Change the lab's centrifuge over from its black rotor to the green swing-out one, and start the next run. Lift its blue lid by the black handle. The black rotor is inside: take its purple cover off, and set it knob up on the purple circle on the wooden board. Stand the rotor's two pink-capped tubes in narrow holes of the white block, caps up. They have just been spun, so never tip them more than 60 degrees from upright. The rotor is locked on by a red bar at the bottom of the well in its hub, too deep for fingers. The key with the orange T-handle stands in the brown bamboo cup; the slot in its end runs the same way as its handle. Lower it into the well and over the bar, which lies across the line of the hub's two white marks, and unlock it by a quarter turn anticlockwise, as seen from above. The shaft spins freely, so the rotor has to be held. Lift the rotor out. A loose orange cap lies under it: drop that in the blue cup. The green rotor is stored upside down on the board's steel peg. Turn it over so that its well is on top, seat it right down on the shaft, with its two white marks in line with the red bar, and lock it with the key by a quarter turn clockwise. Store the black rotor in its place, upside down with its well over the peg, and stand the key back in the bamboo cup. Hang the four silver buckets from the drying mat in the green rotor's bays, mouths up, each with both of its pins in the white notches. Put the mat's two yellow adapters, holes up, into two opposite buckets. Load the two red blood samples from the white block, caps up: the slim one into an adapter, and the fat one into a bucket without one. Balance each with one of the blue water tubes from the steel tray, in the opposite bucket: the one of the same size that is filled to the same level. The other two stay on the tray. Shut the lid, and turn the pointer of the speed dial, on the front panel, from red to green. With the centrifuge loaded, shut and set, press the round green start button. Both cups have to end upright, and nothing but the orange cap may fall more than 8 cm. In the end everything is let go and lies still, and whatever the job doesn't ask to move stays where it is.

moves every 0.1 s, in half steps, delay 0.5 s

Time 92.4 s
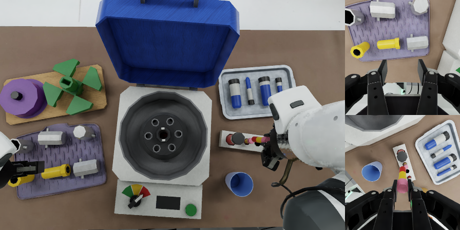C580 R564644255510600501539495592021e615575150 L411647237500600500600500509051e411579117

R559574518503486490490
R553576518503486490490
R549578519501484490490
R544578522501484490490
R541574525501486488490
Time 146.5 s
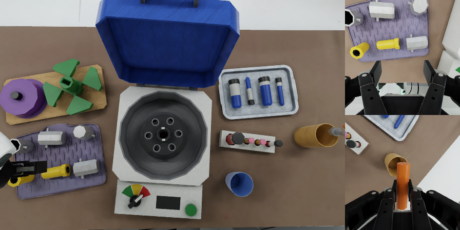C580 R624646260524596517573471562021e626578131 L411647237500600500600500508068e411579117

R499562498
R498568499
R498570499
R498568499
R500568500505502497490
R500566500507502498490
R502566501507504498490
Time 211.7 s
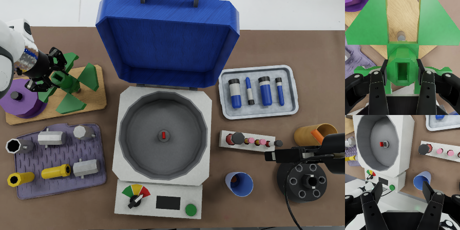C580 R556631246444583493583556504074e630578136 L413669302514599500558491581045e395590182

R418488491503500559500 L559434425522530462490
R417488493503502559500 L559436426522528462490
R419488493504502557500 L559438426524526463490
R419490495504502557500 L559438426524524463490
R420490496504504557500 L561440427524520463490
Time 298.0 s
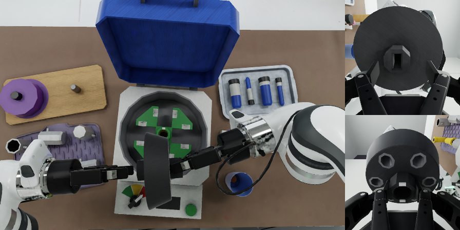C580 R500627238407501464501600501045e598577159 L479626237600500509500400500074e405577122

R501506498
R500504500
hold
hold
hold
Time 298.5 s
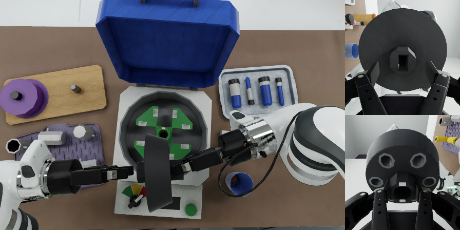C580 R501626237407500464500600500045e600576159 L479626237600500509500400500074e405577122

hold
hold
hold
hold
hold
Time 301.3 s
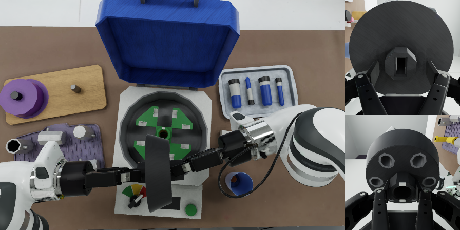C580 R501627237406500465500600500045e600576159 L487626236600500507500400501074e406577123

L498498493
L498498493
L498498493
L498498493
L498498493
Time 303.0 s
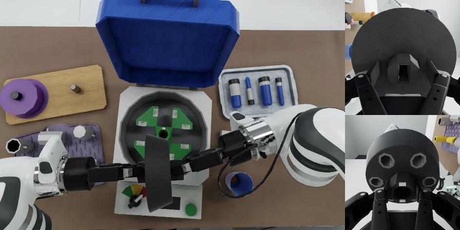C580 R501627237406500465500600500045e600576159 L487627237600500507500400500074e405577125

L499500504498500499460
L499500504498500499460
L499500504498500499460
L499500504498500499460
L499500504
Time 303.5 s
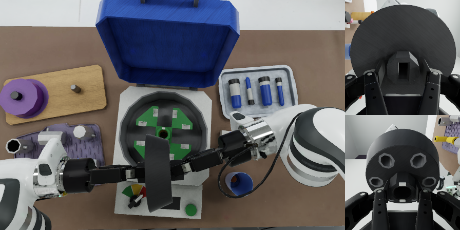C580 R501627237406500465500600500045e600576159 L487627237600500507500400500045e405577124

L499500504
L499500504
L499500504
L499502504
L499502504
L499502504
L499502504
L499502504
L499502504
L499502504
L499502504
L499502504
L499502504
L499502504
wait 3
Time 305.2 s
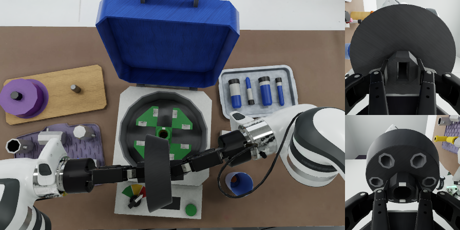C580 R501627237406500465501600499045e600576159 L487627237600499507499400501045e405577125

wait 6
R500502500502500501522
R500502500502500501522
R500502500502500501522
R499504502500500500515
R499508502 L504490491
R499510502 L507486487506504500490
R499510502 L507486487506504500490
R499510502 L507486487506504500490
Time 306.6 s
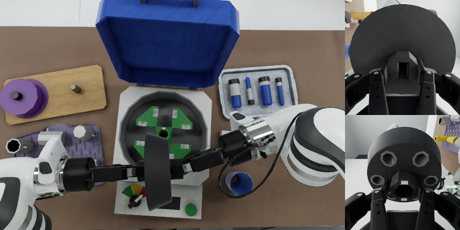C580 R501626237407500464500600501064e600576159 L486628238600500508500400503045e405577125

R498510501 L507488487506504500490
R498510501 L507488487506504502490
R498510501 L505490489
R498510501 L503492490
R505508505 L494494492
R514506510 L485498494
R533504517 L466500495
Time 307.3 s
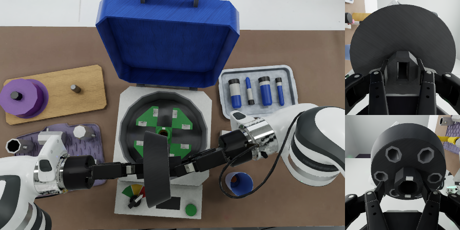C580 R501626237407500464499600501067e600576159 L487628238600500507499400502045e405576126

R550502521501500496500 L447502498499498502490
R568502526505500489500 L424504505497496510490
R580504527511498482500 L410508512496496515490
R585500524516496469500 L406510521491496525490
R586494520522494462500 L407510531490496530490
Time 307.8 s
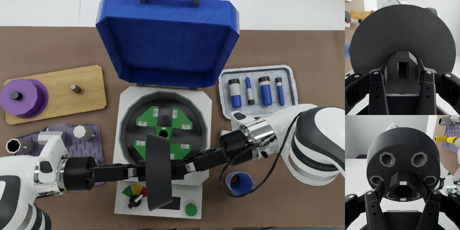C580 R503627238406499465499600500067e601576159 L486627237600501505501400500045e405577126

R585486516524494457500 L414510544489496534490
R583480516526498455500 L420514553489494534490
R583478514527498453500 L424518563489494534490
R584476510529498454500 L427526574488494536490
R585478508528498456500 L429532583488494536490
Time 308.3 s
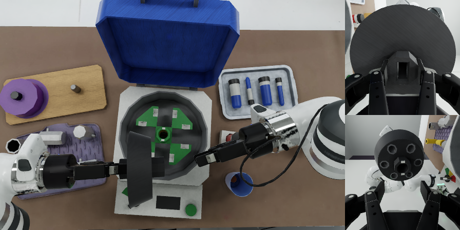C580 R516631243407513465511599506067e603576159 L473630239599513505513401499045e405577125

R584482510528498456500 L430536591486494536490
R584486510529498454500 L433540596486494536490
R584490510529498454500 L435542599489494534490
R584492512529498452500 L437542599489494534490
R584492512529498454500 L439544600491492535490
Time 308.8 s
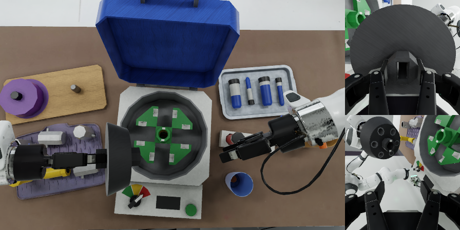C580 R532632246417545466540589522067e612576155 L459632245593537506537407502045e405576127

R586494512529496454500 L441544598490492537490
R586496512531496454500 L441544598490492537490
R586498510531496452500 L444544597490494537490
R584500510531496452500 L443544599491494535490
R582504509529496454500 L444546601493492535490
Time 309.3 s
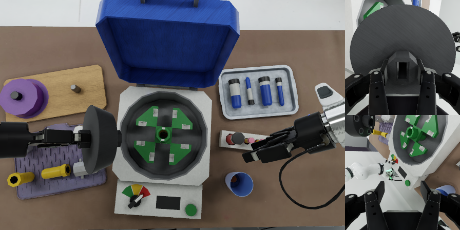C580 R548634248437572472563569537067e618576150 L446638257581559505559419507045e403576137

R580508509529496454500 L444548601493492535490
R577522508528496456500 L446550602495492536490
R571532504528494456500 L447550600495494536490
R560546501528494458500 L449552600495494536490
R552554499527494460500 L453554599495494536490
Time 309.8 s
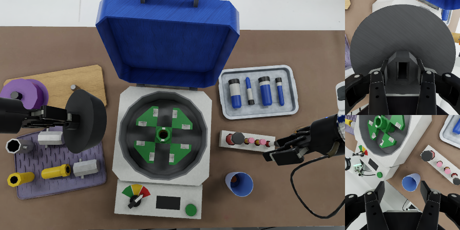C580 R564637250464592482577540549067e619576147 L435645269563578504577437511045e401577148

R534536497522496473500 L457558600497494534490
R518516494516498486500 L461560601497494534490
R509496496513500497500 L463566600497494534490
R508484500513500499500 L464568598499494537490
R508482500512500501500 L467574595499494537490
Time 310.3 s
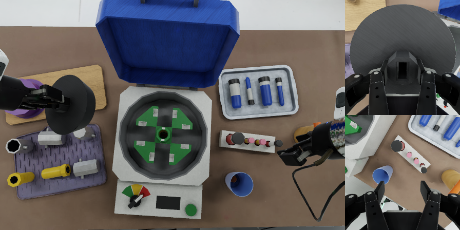C580 R578647251496600493582507556067e619576144 L422653283539592502591462515045e399580162

R506482500512500501500 L471576587500496533490
R503484497510500501500 L484562570500496523490
R501490496508500502500 L488560561501498519490
R501496496 L491556551502498517490
L490554545502498515490
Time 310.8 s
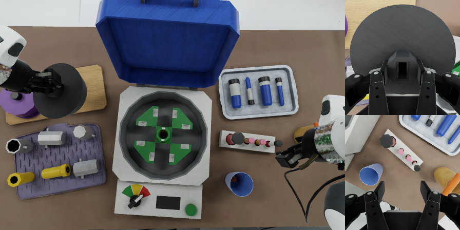C580 R579650251501600495582502557067e620576142 L413661294517598500597483518045e398585173

R501504502 L498546539501498511490
R501504504 L502544533502500509490
R498502506 L502544532502500507490
R500500506 L503544530502500507490
R500500506 L503542528503500505490
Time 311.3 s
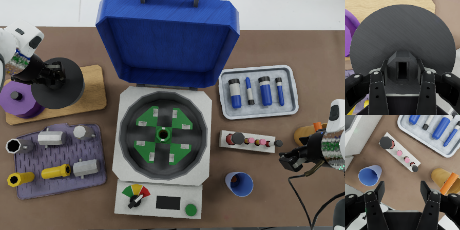C580 R580647250499600500582500557067e623576139 L409669301504600499598496520045e398590182

R500500506 L505542526
R500500506 L506544524
R500500506 L507544522
R500500506 L507540520
R500500506 L506536518
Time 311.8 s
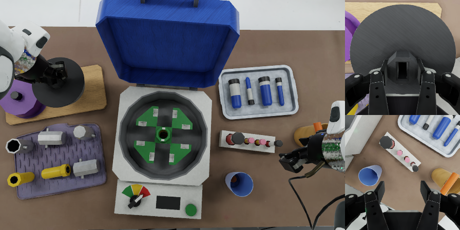C580 R580648250499600500582500558067e624576138 L408673302502600499598499520045e399591184

R500500506 L506532516
R500500506 L506530516
R500498506 L506528516
R499498504 L506528516
L507526514
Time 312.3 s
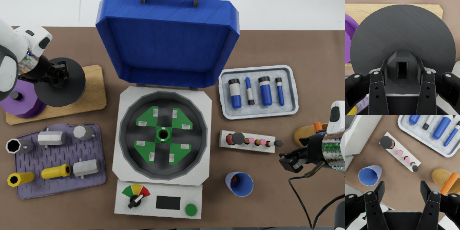C580 R580648250499600500582500558067e624576139 L408675303502600499598498520045e399592185

L504520509
L501510504
hold
L496494499
L498492499
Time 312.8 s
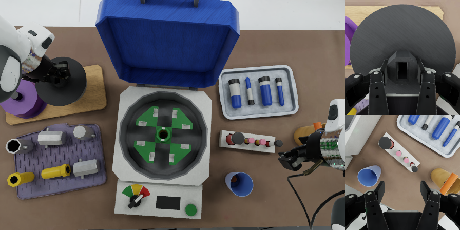C580 R580648251500600500582499557067e623576139 L409678305501600500598500520045e399593186

L499492498
L501492498
L501492498
L501494496
L501496496
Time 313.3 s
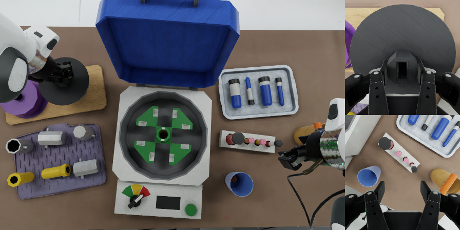C580 R580648251500600500582499557067e623576140 L409680305500600500598500520045e399593187

L500496494
L500498494
L500498494
L500500494
L500500494
L500502494
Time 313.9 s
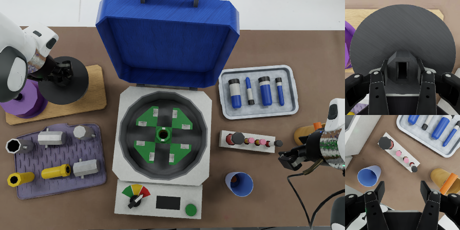C580 R580648251501600500582499557067e623576140 L409679306500600500598500520045e399593187

L500502494
L501502496
L503506497
L505512497
L504516499
L504518501
L503520503
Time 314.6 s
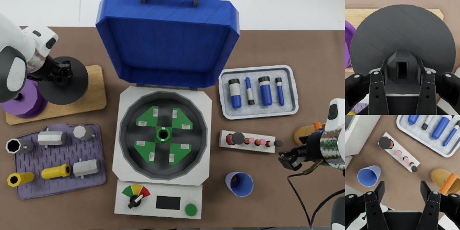C580 R580648251501600500582499557067e623576140 L409679305500600500598500520045e399593187

L504520507
L504522507
L502526507
L502528507
L502530507
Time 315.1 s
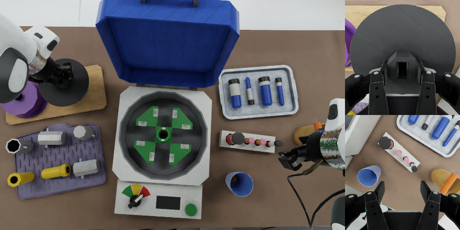C580 R580648251500600500582500557067e623576140 L409680304500600499598500520045e399593187

L502534507500500500490
L502532507
L502534509
L502536509
L501538511
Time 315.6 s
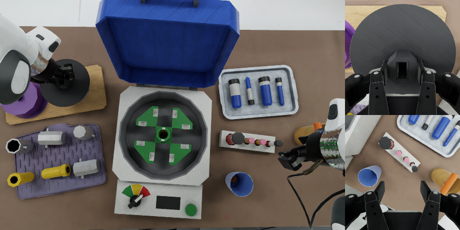C580 R580648251500600500582500557067e623576140 L409682304500600500598500520045e399593187

L501540511
L501542511
L501540513
L501540513
L501538513
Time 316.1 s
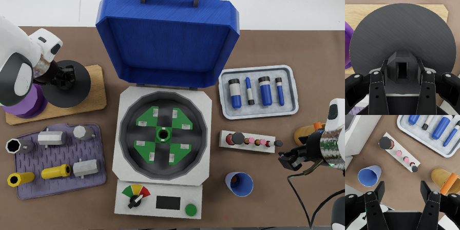C580 R580648251500600500582500557067e623576139 L409685304500600499598500520045e399593187

L501536513
L498532514
L498526514
L498524514
L498522514
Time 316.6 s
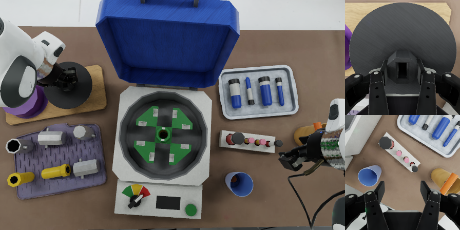C580 R580647251500600500582500557067e623576139 L409688303500600499598500520045e399594188

L498522514
L500522515
L500520515
L500520515
L501520513
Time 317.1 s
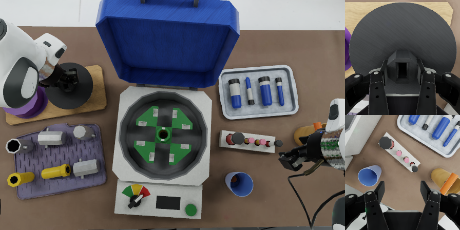C580 R580647251500600500582500557067e623576139 L409689303500600499598500520045e399594188

L499520510
L500518506
L501518502
L502518501
L502514501
L502510501
L502506501
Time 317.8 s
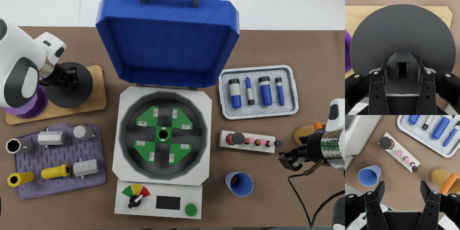C580 R580647251500600500582500557067e623576139 L409690305500600501598500520045e399594188

L502502501
hold
hold
hold
hold
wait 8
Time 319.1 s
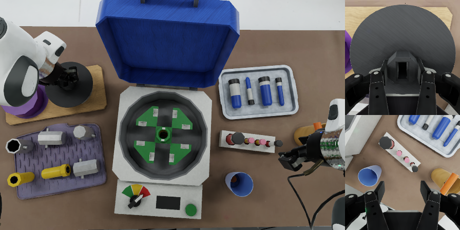C580 R580648251500600500582500557067e623576139 L409689305500600500598500520045e399595189

L502502499498500499522
L502502499498500499522
L502502499498500499522
L502500499500500500516
L501492498
L499488498
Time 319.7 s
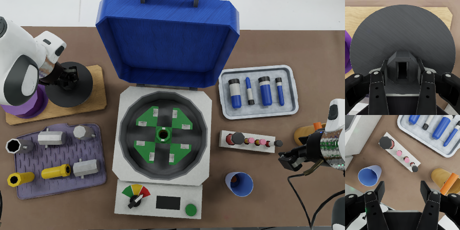C580 R580648251500600500582500557067e623576139 L409690305500600499598500520048e399595190

L499488498
L499490496
L497490495
L498492493
L498494493
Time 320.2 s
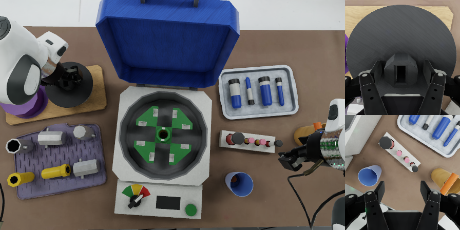C580 R580648251500600500582500557067e623576139 L409691306500600499598500520067e399596190

L498494493
L498486493
L498480491
L495460486
L492440481498502499500
L481428468498506499500
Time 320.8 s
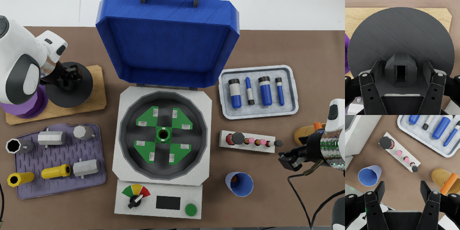C580 R580648251500600500582500557067e623576139 L409690306500600500598500520067e399595190

L471420459498510499500
L460434446499512498500
L453450434499516498500
L448472422499516496500
L448486414500516494500
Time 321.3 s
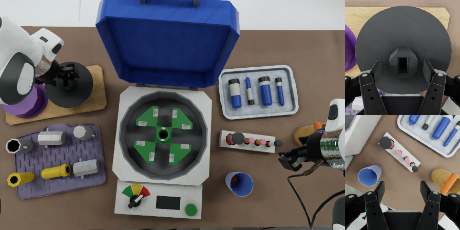C580 R580648251500600500582500557067e623576139 L408683304499600499598501521067e399593186

L451496413500516494500
L451500413500516492500
L453504417502516492500
L453508419504516493500
L454510422504516493500
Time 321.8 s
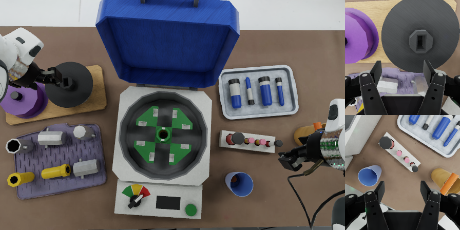C580 R580648251500600500582500557067e623576139 L398672293497600498599503514067e398586176

L454512422506516493500
L454514422506514493500
L454516422506514493500
L456520422506514493500
L458524425506516493500
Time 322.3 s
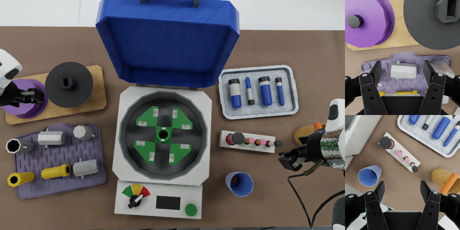C580 R580648251500600500582500557067e623576139 L388671280497600497600503507067e398581165

L459528429506516493500
L458532431506516493500
L473524454506512493500
L478526459508512494500
L484528467508510494500
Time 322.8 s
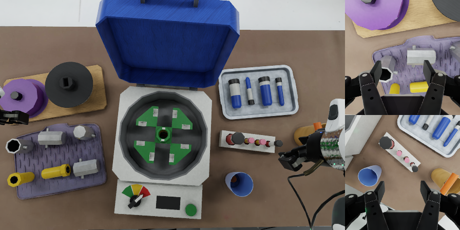C580 R580648251500600500582500557067e623576139 L377674266497600497600503501067e398578154

L483530471508510494500
L489522479508508494500
L491520485508508494500
L494516490507508496500
L496516493507508496500
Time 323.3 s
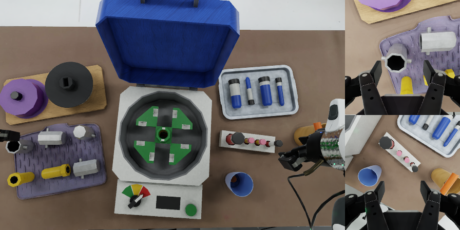C580 R580648251500600500582500557067e623576139 L370680255497600496600502495067e398576147

L496516493505508495500
L496514493505506495500
L493514494507506496500
L493514496507506496500
L495512497507506496500
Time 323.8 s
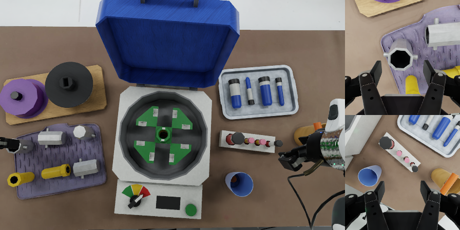C580 R580648251500600500582500557067e623576139 L368685251498600497600502492067e398576145

L496506499507506496500
L499502502507506496500
L499498504507504496500
L501496504507504496500
L501496504507504496500
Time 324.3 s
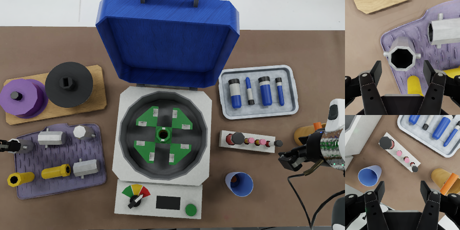C580 R580648251500600500582500557067e623576139 L367687250498600497600502491067e398576145

L501496504505504495500
L499498502505504497500
hold
hold
L506500502
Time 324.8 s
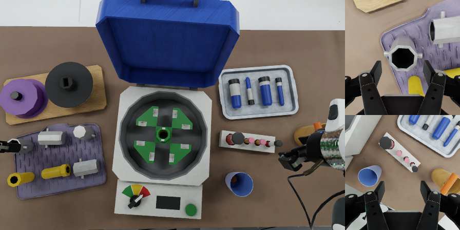C580 R580648251500600500582500557067e623576139 L366688250499600498600501491067e398576145

L506500502
hold
hold
hold
hold
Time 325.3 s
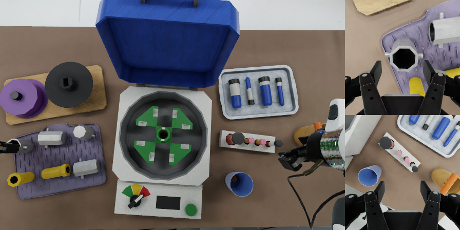C580 R580648251500600500582500557067e623576139 L366688250500600500599500489067e398576144

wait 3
L500510500
L500518500
L500518500
L499522502
L499524504
L498526506
L498528506
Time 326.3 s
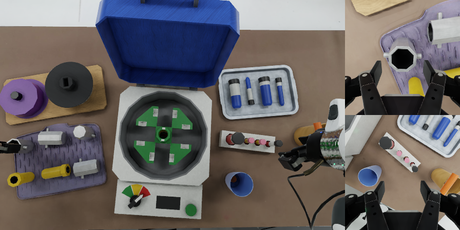C580 R580648251500600500582500557067e623576139 L367688249500600500599500489067e398576144

L498530508
L498530508
L497526510
L497522512
L497518512
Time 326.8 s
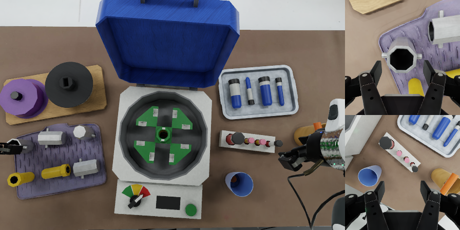C580 R580648251500600500582500557067e623576139 L367691249500600500599500489067e398576144

L497516512
L497514512
L497514512
L497514512
L497510512
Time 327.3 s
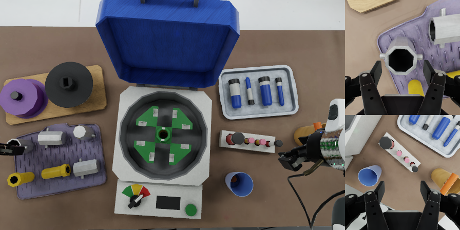C580 R580648251500600500582500557067e623576139 L367692248500600501599500489067e398576144

L497504510498500499460
L498498508500500500460
L499494504500500500460
L500494500500500500460
L501494498500500500460
L501494498500500500460
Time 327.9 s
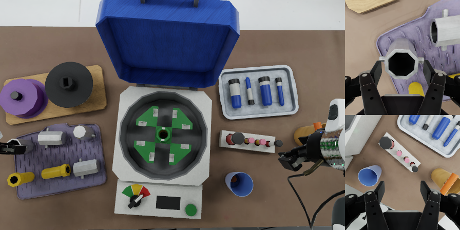C580 R580648251500600500582500557067e623576139 L367695249500600500599500489059e398576146

L501494498500500500460
L501494498
L501496496
L501496496
L501496496
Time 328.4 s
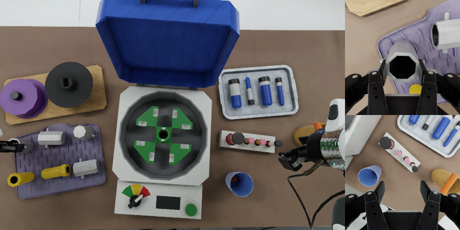C580 R580648251500600500582500557067e623576139 L366695250500600500599500489049e397577147

L501496496
L501496496
L501496496
L501498496
L501498496
L501498496
L501498496
L501498498
L501492498
L501486498
L503466497
L502446499
L515420500
L527400499
L554396500
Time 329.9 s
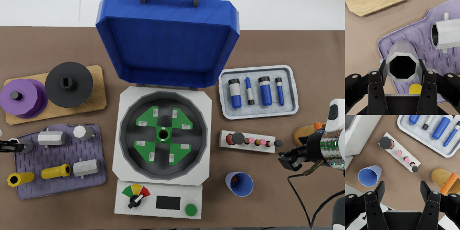C580 R580648251500600500582500557067e623576139 L366694250500600500599500489049e398576146

L575398499502496501490
L589418499
L594438498
L568464499
L566474499
